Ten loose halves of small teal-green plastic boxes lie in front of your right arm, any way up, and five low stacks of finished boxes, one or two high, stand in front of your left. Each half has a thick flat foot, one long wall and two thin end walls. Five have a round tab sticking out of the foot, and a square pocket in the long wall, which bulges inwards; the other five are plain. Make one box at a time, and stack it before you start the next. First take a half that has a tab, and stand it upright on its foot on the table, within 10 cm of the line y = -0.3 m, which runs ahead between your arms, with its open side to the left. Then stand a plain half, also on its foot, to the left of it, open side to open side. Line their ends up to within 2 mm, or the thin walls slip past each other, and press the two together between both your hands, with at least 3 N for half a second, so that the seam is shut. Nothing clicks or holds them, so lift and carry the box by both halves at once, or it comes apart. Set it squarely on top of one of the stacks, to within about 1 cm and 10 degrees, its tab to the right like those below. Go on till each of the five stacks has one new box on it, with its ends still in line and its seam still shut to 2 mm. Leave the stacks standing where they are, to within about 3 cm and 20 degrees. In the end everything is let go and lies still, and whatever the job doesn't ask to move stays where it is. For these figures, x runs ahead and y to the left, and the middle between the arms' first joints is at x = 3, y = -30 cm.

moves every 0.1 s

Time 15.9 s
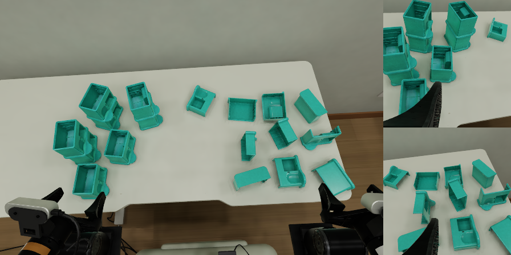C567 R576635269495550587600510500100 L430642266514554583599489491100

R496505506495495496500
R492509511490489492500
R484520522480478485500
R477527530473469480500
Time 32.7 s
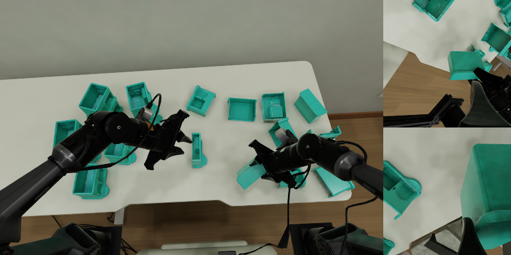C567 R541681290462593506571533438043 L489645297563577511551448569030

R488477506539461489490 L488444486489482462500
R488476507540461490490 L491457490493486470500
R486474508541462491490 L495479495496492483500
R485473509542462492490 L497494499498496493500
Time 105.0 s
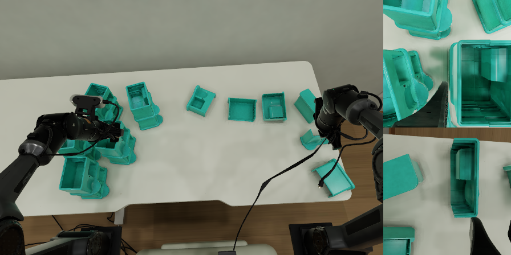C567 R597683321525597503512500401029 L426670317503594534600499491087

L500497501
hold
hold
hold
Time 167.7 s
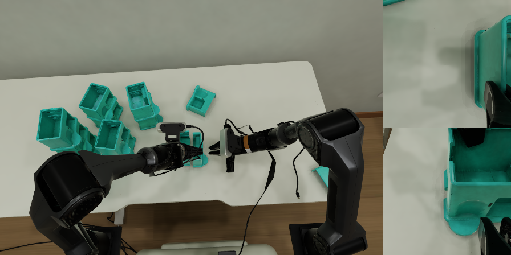C567 R507701311416554500499499600012 L480697310499593536600500504002

R503501494497498503500 L498502498
R503501494497498502500 L499501499
R503501494498499502500
R503501495
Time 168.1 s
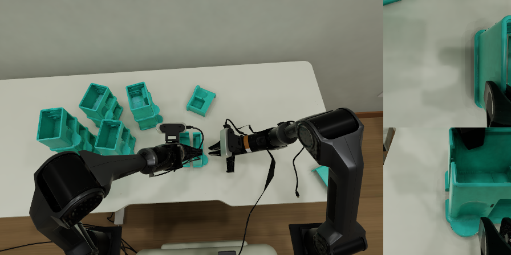C567 R507701310415552498498500600012 L480697310499593536600500503002

R502501496
R502502496
R501502496
R501501498
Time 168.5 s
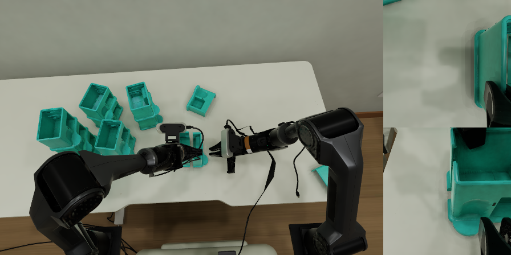C567 R507702309414552498498502600012 L480697310499593536600500503002

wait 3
L500502500
L501504501499501500498
L503507501
L505508502
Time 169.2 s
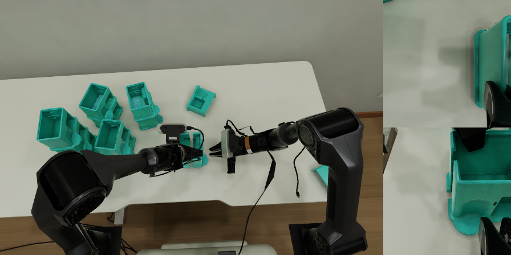C567 R508702309414552498498501600012 L480699309499594535600501502002

L506506502
L509502504
L510499504
L509499503
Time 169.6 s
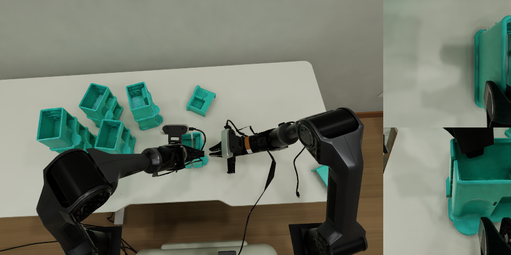C567 R508702309414552498498501600012 L482700310499594535600501501002

L506499503
L505499503
L504499503
L504499502
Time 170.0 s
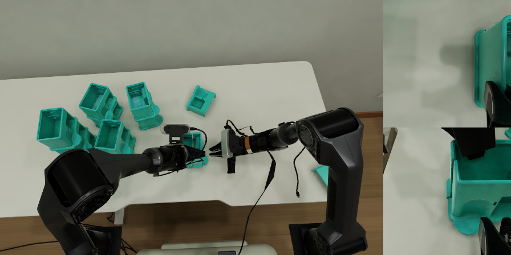C567 R508702309414552498498501600012 L483700310499594535600501501002

L503499502
L503499502
L503499502
L502499501
hold
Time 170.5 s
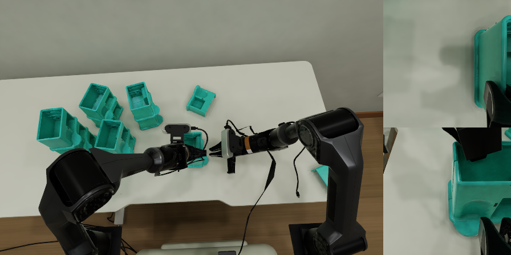C567 R508702309414552498498501600012 L484700310500594535600500501002

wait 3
L497498501
L494497501499500501498
L492496502
L490495503
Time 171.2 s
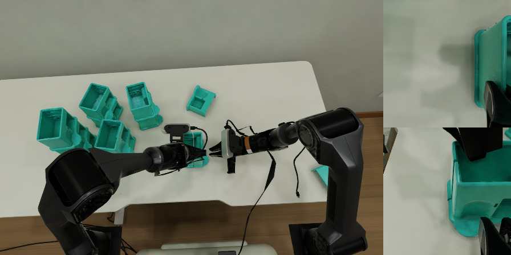C567 R508702309414552498498501600012 L483700310500594534600500502002

L493497503
L497500502
L500502501
L502502500
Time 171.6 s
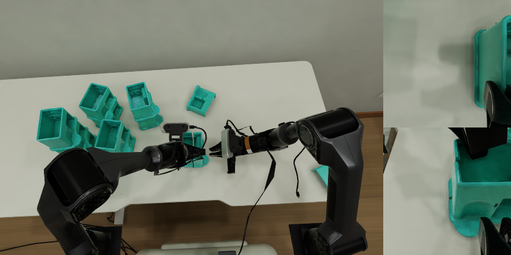C567 R508702309414552498498501600012 L483700311500594534600499502002

L503501500
L503500500
hold
hold
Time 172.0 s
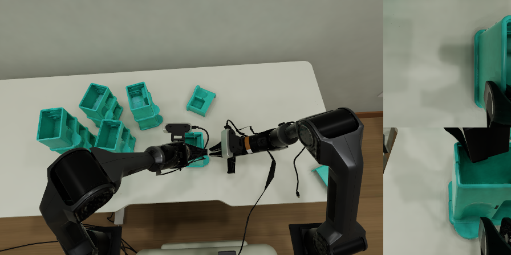C567 R508702309414552498498501600012 L484700311500594534600500502002

hold
L498501501
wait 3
R496500500 L499500500500501500514
R492500500 L499500500500501500508
R490500500
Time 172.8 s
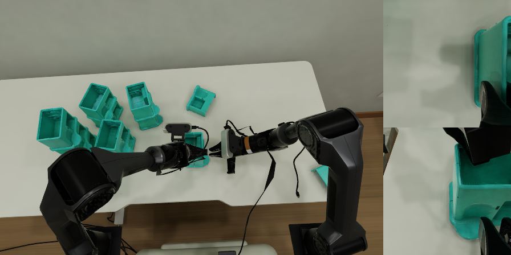C567 R507702309414552497498501600012 L484700311499594534600500502011

R489500500
R489500503 L500500500
R490500504 L502500500
R490500505 L504500500
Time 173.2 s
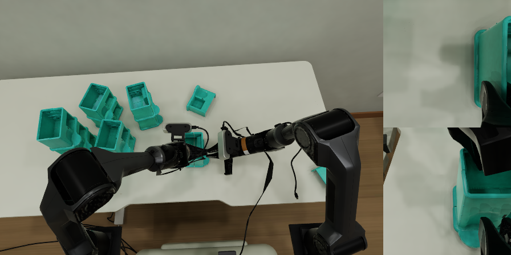C567 R505702308415552496497501600012 L484700311499594534600500502010

R490501505 L506500500
R491501505 L507500500
R491501505 L507500499
R493501504 L506500499
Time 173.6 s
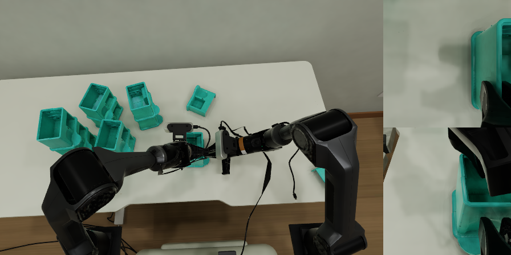C567 R503701308415552497497501600012 L485700311499594535600500501010

R494502504 L505500499
R495501504 L505500498
R495501503 L505500498
R495501503 L505500498
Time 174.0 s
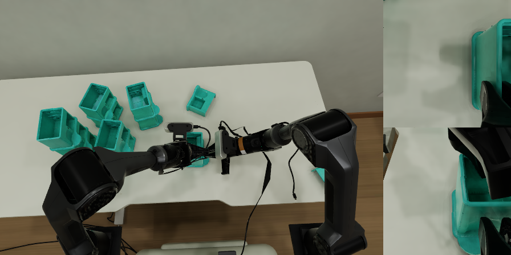C567 R503702308415552497497501600012 L485700311499594535600501501010

R495501503 L505500498
R496500503 L505500498
R497500502 L505500499
R497499501 L505499499
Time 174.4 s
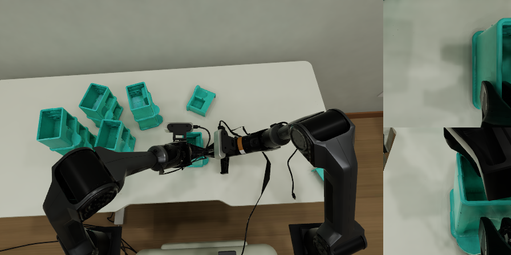C567 R502702309415553498498501600012 L485700311497594534600502502010

R498499501 L505500499
R498499500 L505500499
R498498500 L505499499
R498498500 L505499499
R498499500 L505499499
R499499500 L501500499
L498500499
R500498500 L497499499
R501498500 L496500499
R502499500 L496500499
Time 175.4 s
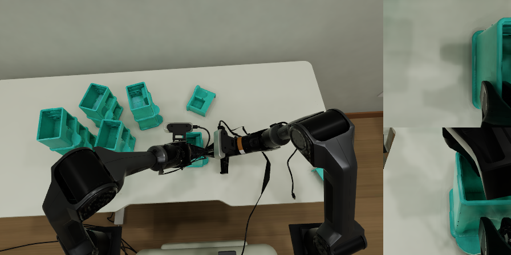C567 R502702309415553498498501600012 L485700311498594534600501502010

R503498500 L495500499
R504498500 L494499499
R505498500 L493499499
R509498500 L493496500500500500530
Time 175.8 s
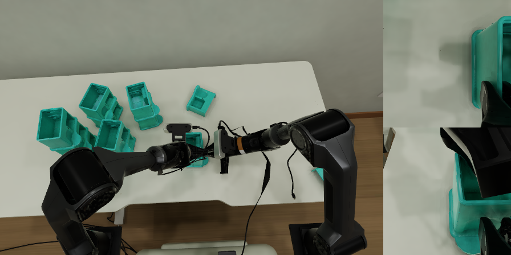C567 R502702309415553498498501600012 L485700311500594534600500501017

R513498500 L493493501500500501530
R531493500 L490480501500499502517
R549488499 L488467501500498502500
R558485496 L493469505503497503540
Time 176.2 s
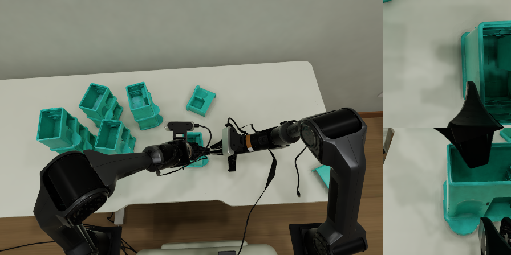C567 R511700311414552499500501600012 L487694310503594535600497499047

R557485494 L497478507505496504540
R538490492 L502489509508496504539
R521495491 L503493511510495504520
R509498490 L503497512510495504508
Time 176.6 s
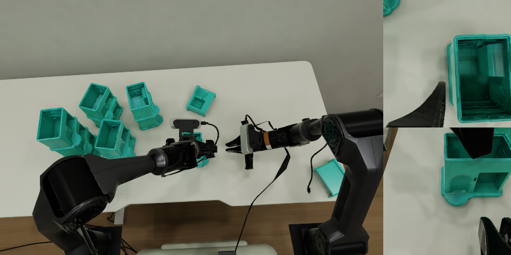C567 R521697312414552499499500600012 L493690312503591542600497499093

R506498491 L501499513509495505500
R505498492 L495499511506495505500
R505498492 L489499509504496505500
R505499494 L485499507502496504500
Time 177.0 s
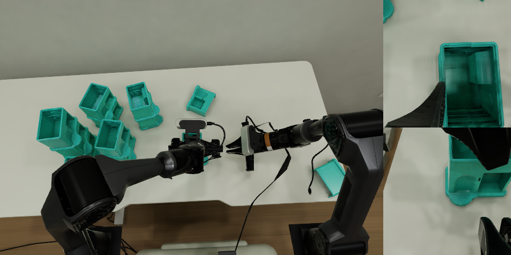C567 R522697310414552498498501600012 L496690313503588547600497499093

R503499497 L484499507501496504500
R502499499 L484500506501496504500
L484500506501496504500
L486500506501496504500
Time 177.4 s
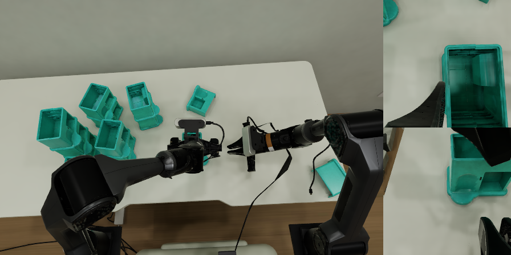C567 R523696310414551498498501600012 L494690314500588548600499501093

L489500504501497503500
L494500502
L497500500
L498501499
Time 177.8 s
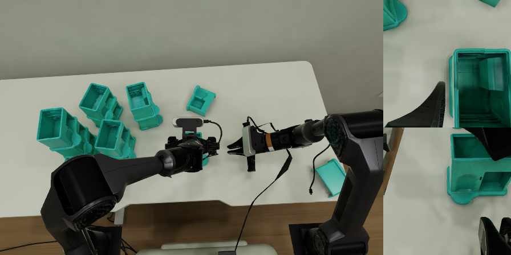C567 R523696310414551498498501600012 L493690315498587548600501503093

hold
hold
hold
hold
L500508500
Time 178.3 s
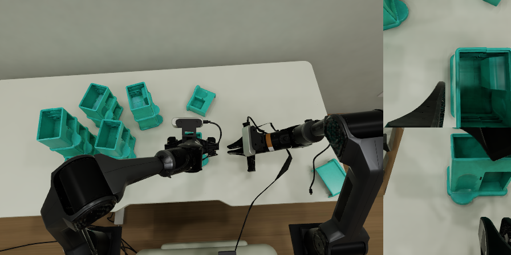C567 R523696310414551498498501600012 L492690315497588548600501503093

L501517500501500499500
L501526500
L503533499
L504528499
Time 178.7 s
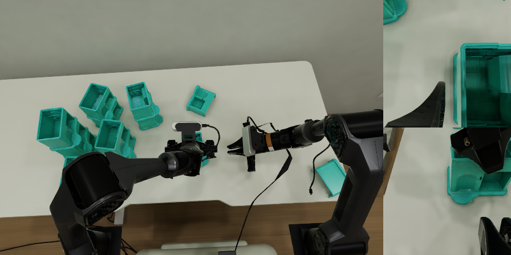C567 R523696310414551498498501600012 L491697315497587550600502504093

L504520499
L503512499500500498485
L503508499500500499485
L503506498500500499485
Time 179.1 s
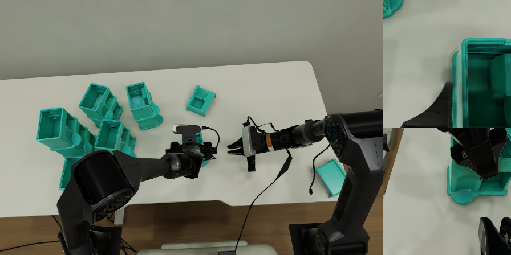C567 R523696310414551498498501600012 L492700315497586550600501504078

L503505498499501499491
L503504498
L503504497
L502504497
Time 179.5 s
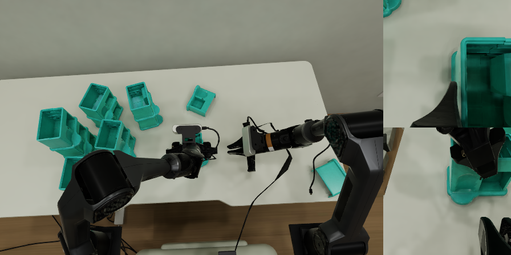C567 R523696310414551498498501600012 L492701315498586550600500504071

L502503498
L501502498499501500495
L501501499500501500495
hold
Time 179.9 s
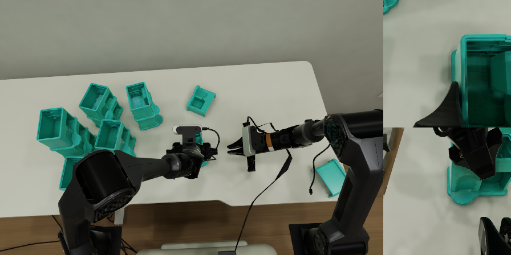C567 R523696310414551498498501600012 L492701315498587550600500504069

hold
hold
hold
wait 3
R497501504506498497540 L500494500
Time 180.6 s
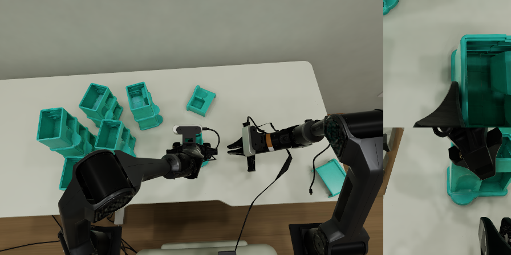C567 R523696310414552498498501600019 L492701315498587550600500503069

R495502508512497493540 L499488501
R492502516525495484540 L493468504500503501500
R488503524536493477540 L488448507500505501500
R486503529541491472540 L478431513501508501500
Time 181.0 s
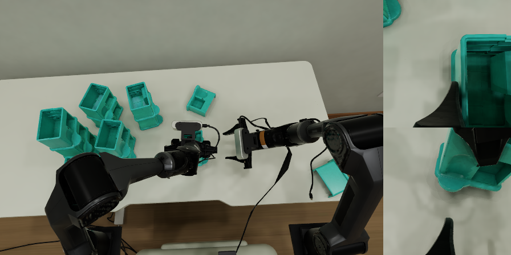C567 R520696314423564508488474596083 L491692315502587549600500497069

R486503532542489469524 L470424515501509501500
R486502535540488466508 L461425518501510501500
R485500540540488464500 L456429519501511501500
R483497545536488460500 L449437523500510500500
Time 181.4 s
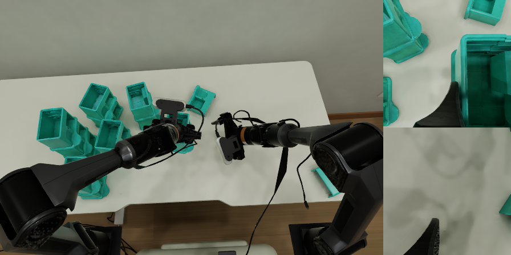C567 R514697324447579531459444572099 L479670321506587548599501486069

R482496546532487457500 L444442526500509500500
R485495544523491460500 L438453528500507500500
R490500530512494470500 L459468519501505500500
R490502527507495468500 L458473520501504500500
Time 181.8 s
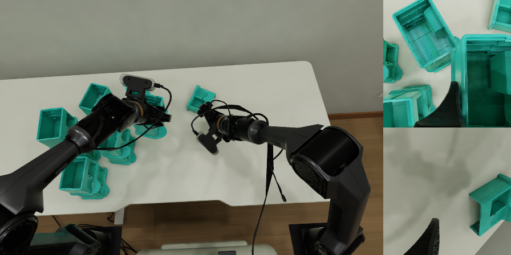C567 R508695337475584548429450550099 L460659328508589546598502479069

R486503526501496469500 L449478525
R483501527498496468500 L435478532501502499500
R485501523493496473500 L429482534
R486503519489496478500 L429487535502503499500
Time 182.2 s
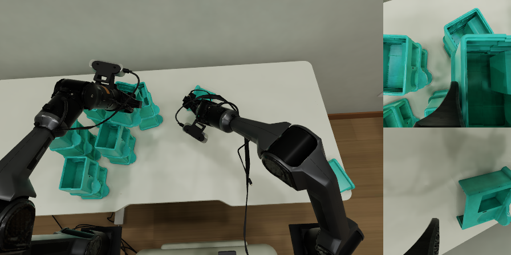C567 R501695348499588548415474546099 L439655337509589545598501479069

R488503516487495484500 L430494534502504499500
R488503513486494489500 L431497534503504499500
R492503507487495493500 L445497527504504498500
R495503503489496496500 L457495521505504498500
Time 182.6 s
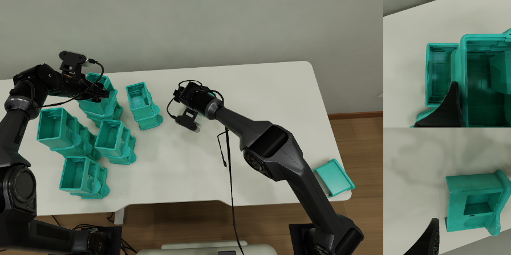C567 R496695354506592538410489542099 L416657347511589545597500476069

R499503499492498497500 L477492513504503499500
R501503497495499498500 L492490508504502499500
R501503496497500498500 L499490505503501499500
R501502497 L500490504503500499500
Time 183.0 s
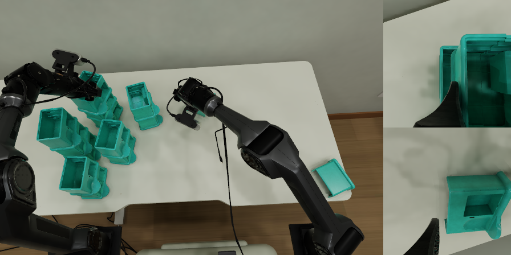C567 R496696354507594534410491542099 L413658348512588546597500474069

R500502497 L500490504
R501501497 L500490504
R500501497 L500491504
R500501498 L500493502
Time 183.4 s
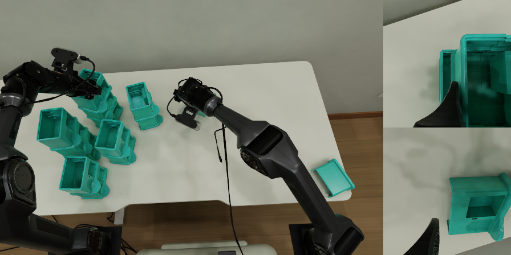C567 R497696354508594533410493542099 L413656349513587547597500474069

L500496501
L500497500
L500498500
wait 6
L496502503
L493505505
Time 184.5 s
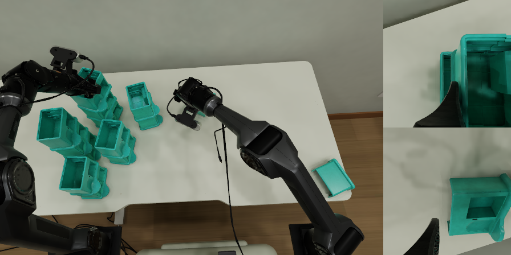C567 R497696354508594533410493542099 L413655350513587548597500474069

L489509510
L486515513500500499500
L488517511
L491517509
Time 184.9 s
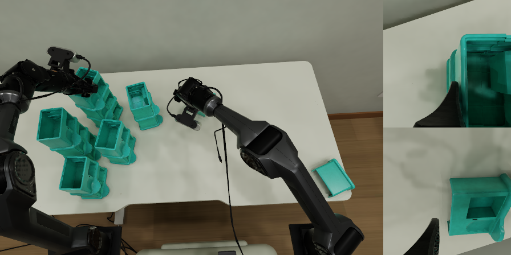C567 R497696354508594533410493542099 L409658352514587548596499474069

L494514506
L497512505
L498509503
L499509501
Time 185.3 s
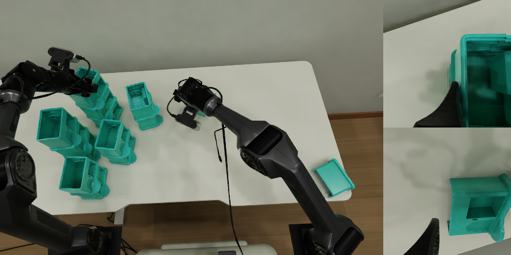C567 R497696354508594533410493542099 L408660354514586549596500474069

L499509500
L499509500
L499509500
L499509500
L499508499
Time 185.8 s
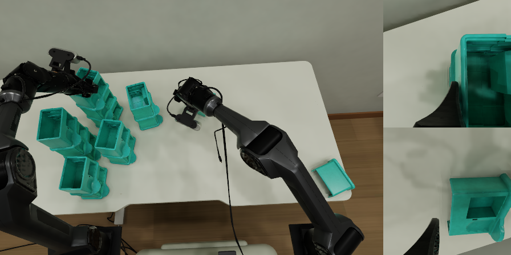C567 R497696354508594533410493542099 L408661354514586549596499474069

L500505499
L500503499
L500502499
L500502499
L500502499
L500502499
L500502499
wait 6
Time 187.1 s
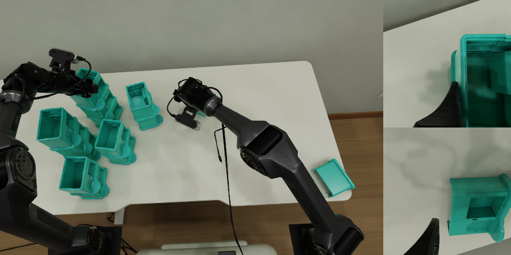C567 R497696354508594533410493542099 L408661354514586549597500474069

L500501499500500500511
L500501499500500500511
L500500500501500500507
L500495503
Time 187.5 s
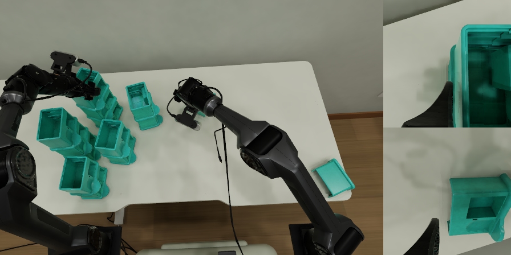C567 R497696354508594533410493542099 L408663353514587548597498474079

L500494503
L500494502
L500494502502500501509
L500494502501500501509
